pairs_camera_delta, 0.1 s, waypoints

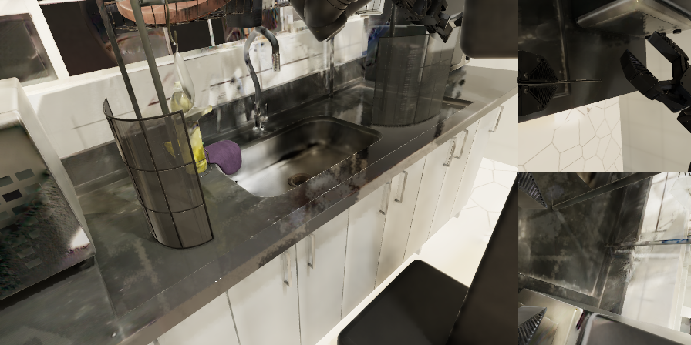R 684 -523 1057, -62 34 71, 51 -51 69, 103. L 577 -423 926, 74 25 62, 50 41 -76, 4. Camera 462, -10 -84 -53

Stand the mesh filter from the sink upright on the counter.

L: position x=+1 y=+4 z=+3 rotation rx=-0.2 ry=-0.4 rz=-0.7 grip=-4
